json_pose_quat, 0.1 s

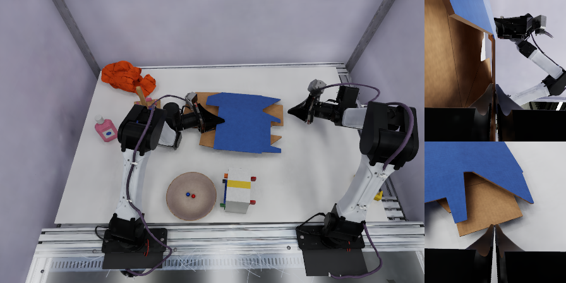R 453 -250 66, 46 85 -24, 88 -47 1, 0. L 418 23 62, 30 -95 -1, 2 -1 100, 3. Camera -137 47 855, 50 1 -86, -1 -100 -2
{"right": {"position": [0.453, -0.250, 0.066], "rotation": [0.312, -0.673, -0.407, -0.533], "gripper": 0.000}, "left": {"position": [0.418, 0.023, 0.062], "rotation": [0.696, 0.702, 0.113, 0.100], "gripper": 0.003}}

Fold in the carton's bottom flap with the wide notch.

{"right": {"position": [0.455, -0.243, 0.066], "rotation": [0.317, -0.667, -0.410, -0.535]}, "left": {"position": [0.417, 0.022, 0.058], "rotation": [0.699, 0.699, 0.106, 0.108], "gripper": 0.000}}
